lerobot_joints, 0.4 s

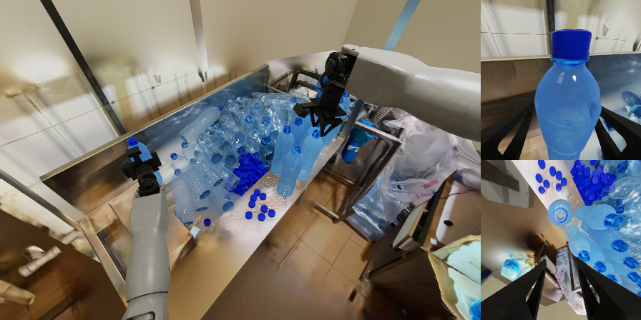R joints -90 -44 91 81 0 -26 88, 681 -213 355, 0 -1 -100, 98 21 0, 51. L joints 11 5 13 -81 4 7 -18, 720 476 186, 85 52 -7, 52 -85 0, 89. Torso joints -80. Base. Head 0 49. Camera 158 61 775, 67 -1 -74, -1 -100 0
{"right_j1.pos": -89.6, "right_j2.pos": -43.6, "right_j3.pos": 91.4, "right_j4.pos": 81.2, "right_j5.pos": 0.4, "right_j6.pos": -25.7, "right_j7.pos": 88.4, "right_grip.pos": 56, "left_j1.pos": 11.2, "left_j2.pos": 5.1, "left_j3.pos": 13.1, "left_j4.pos": -81.3, "left_j5.pos": 4.0, "left_j6.pos": 7.3, "left_j7.pos": -17.7, "left_grip.pos": 99, "t1.pos": -80.5, "forward.pos": 0.0, "left.pos": 0.0, "turn_left.pos": 0.0, "pan.pos": 0.0, "tilt.pos": 48.7}

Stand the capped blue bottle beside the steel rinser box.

{"right_j1.pos": -89.6, "right_j2.pos": -43.6, "right_j3.pos": 91.4, "right_j4.pos": 81.2, "right_j5.pos": 0.4, "right_j6.pos": -25.7, "right_j7.pos": 88.4, "right_grip.pos": 57, "left_j1.pos": 7.6, "left_j2.pos": 4.3, "left_j3.pos": 13.0, "left_j4.pos": -88.1, "left_j5.pos": 3.9, "left_j6.pos": 9.9, "left_j7.pos": -18.1, "left_grip.pos": 100, "t1.pos": -80.5, "forward.pos": -0.1, "left.pos": 0.0, "turn_left.pos": 0.0, "pan.pos": 0.0, "tilt.pos": 48.7}
